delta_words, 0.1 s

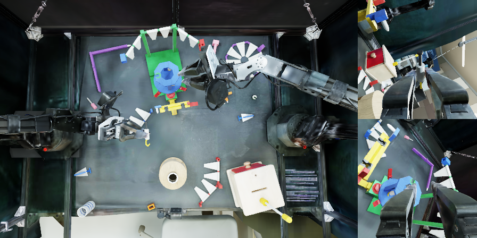R 26 594 177, -87 49 -3, -41 -69 60, 21. L -88 621 10, 97 -20 -11, -22 -95 -24, 11. Camera 857, 2 100 9, 100 -2 0

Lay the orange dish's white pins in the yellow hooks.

R right 12 down 10 away 12 tipnear 2 cw 1 tipright 2 open 1 L left 2 down 5 away 7 tipaway 2 ccw 1 tipleft 1 close 11
